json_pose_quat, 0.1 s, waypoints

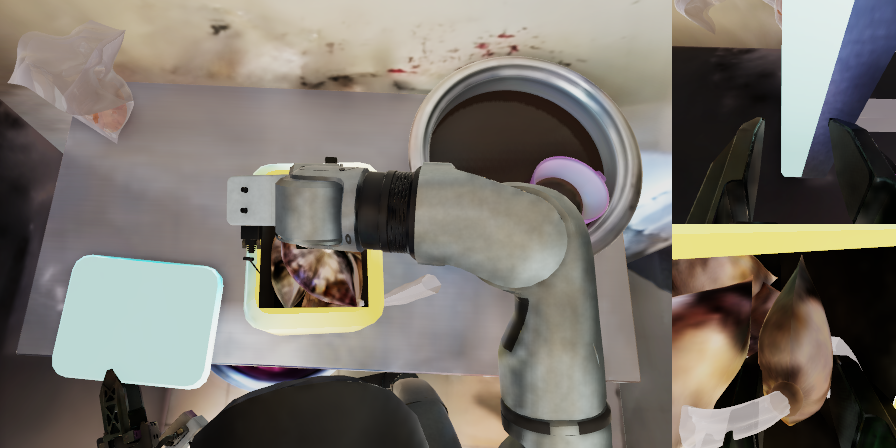R 311 -22 105, 29 0 -96, 93 -23 29, 29. L 170 258 7, 99 11 -1, -1 0 -100, 37. Camera 115 -7 662, 29 -6 -95, -19 -98 0
{"right": {"position": [0.311, -0.022, 0.105], "rotation": [0.092, 0.776, 0.613, 0.116], "gripper": 0.029}, "left": {"position": [0.170, 0.258, 0.007], "rotation": [0.525, -0.531, 0.474, -0.467], "gripper": 0.037}}

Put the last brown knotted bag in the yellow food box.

{"right": {"position": [0.306, -0.020, 0.099], "rotation": [0.086, 0.774, 0.618, 0.107], "gripper": 0.016}, "left": {"position": [0.172, 0.258, 0.007], "rotation": [0.525, -0.529, 0.477, -0.465], "gripper": 0.033}}
